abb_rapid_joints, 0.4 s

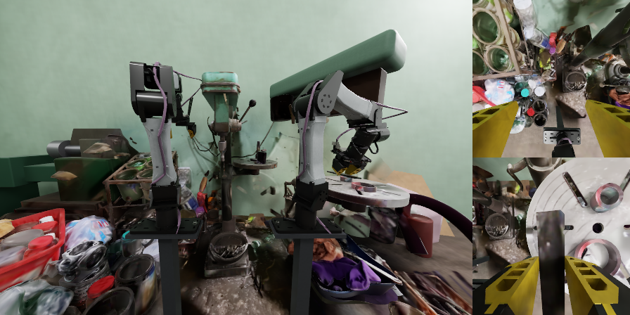R joints -70 85 68 -66 -25 -68, 160 -455 521, 44 5 -90, 0 -100 -5, 34. L joints 13 78 98 -83 5 11, 276 272 680, 46 2 -89, 3 -100 -1, 94. Camera -416 2 655, 99 0 -12, 0 -100 0
T_ROB_R: MoveAbsJ [-70.1,85.1,68.1,-66.2,-25.2,-67.7], vmax, fine, tool0;
T_ROB_R: g_MoveTo 34.4;
T_ROB_L: MoveAbsJ [13.3,77.5,97.6,-83.0,5.0,10.8], vmax, fine, tool0;
T_ROB_L: g_MoveTo 94.4;

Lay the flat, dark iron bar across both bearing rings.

T_ROB_R: MoveAbsJ [-71.1,93.6,76.5,-58.2,-25.5,-56.8], vmax, fine, tool0;
T_ROB_R: g_MoveTo 9.4;
